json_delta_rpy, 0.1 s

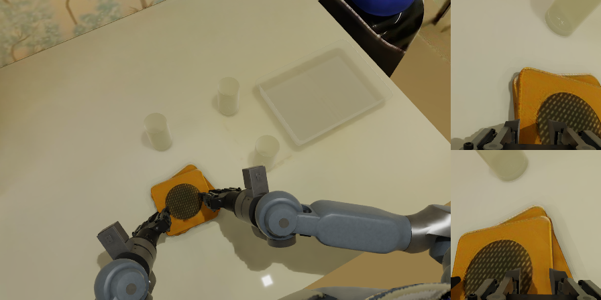R 421 21 38, 56 36 -75, 2 -91 -42, 30. L 418 142 37, 58 -33 -74, 2 -91 42, 30. Camera 131 82 971, 38 -15 -91, -38 -93 0

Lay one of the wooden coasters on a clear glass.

{"right": {"position": {"x": -0.1, "y": -2.5, "z": -3.8}}, "left": {"position": {"x": 0.3, "y": 2.8, "z": -3.6}}}
